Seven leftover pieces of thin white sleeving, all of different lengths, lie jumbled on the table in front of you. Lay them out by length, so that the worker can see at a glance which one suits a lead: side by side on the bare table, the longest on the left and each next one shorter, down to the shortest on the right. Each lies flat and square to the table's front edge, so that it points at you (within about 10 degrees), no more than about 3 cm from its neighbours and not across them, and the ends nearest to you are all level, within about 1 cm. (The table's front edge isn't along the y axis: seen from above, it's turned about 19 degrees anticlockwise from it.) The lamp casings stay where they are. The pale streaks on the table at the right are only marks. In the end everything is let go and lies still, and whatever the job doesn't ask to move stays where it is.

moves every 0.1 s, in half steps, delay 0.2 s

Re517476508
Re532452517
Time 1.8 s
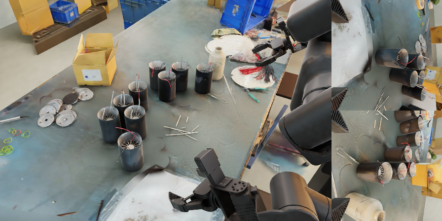C542 R598663522418556512513497599108e695632440 L509668358448559561574497567108e622629298

R504506500e538440520
R506506497e535436523
R506506497e533434523
R506508497e529434525
R506508497e525434528
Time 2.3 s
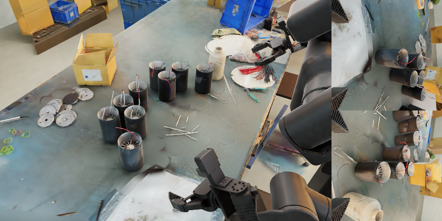C542 R597662522418555512513497599108e701621444 L509668358448559561574497567108e622629298

R506508497e521432528
R506508497e517432530
R506508497e511432531
R506506497
R506506497
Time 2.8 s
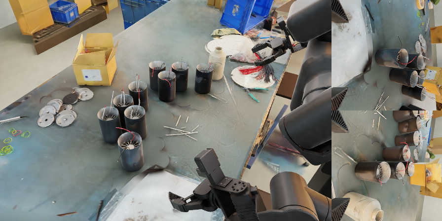C542 R598662522418555512513497599108e707605450 L509668358448559561574497567108e622629298

hold
hold
hold
R491498495500500498460
R483494488499500494460
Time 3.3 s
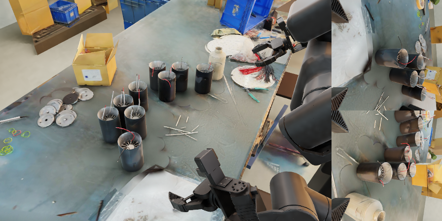C542 R598663521418556512512497599108e707601453 L509668358448559561574497567108e622629298

R465496471499496490460
R454502463501496488460
R440510450500494484460
R431516441498494480460
R417518432498492478467
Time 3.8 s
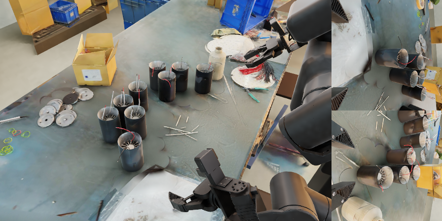C542 R592664517423563512513497599055e705599460 L509668358448559561574497567108e622629298

R410520429500490478481
R404524424501490476491
R401530422499490474500
R397536422499488472500
R400542426501490472500
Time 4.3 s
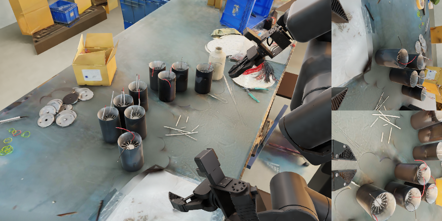C542 R571671500439579508509497600016e687599489 L509668358448559561574497567108e622629298

R402550424501490470500
R403556420501490468500
R403562420500490466500
R401560420501490468500
R402558426501492472500
